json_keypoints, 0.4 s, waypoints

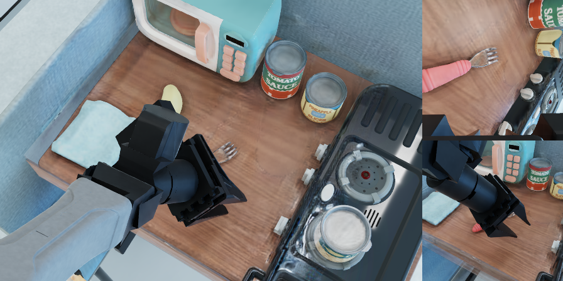R 261 -74 55, 56 -31 -76, 62 -45 64, 35. Camera 39 -173 823, 35 21 -91, 51 -86 0
{"arm": {"points": [193.5, -36.4, 146.5, 244.1, -61.7, 37.2, 278.0, -86.6, 72.4]}}

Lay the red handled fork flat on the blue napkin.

{"arm": {"points": [212.8, -2.5, 167.6, 259.9, -17.9, 54.9, 275.4, -64.0, 81.2]}}
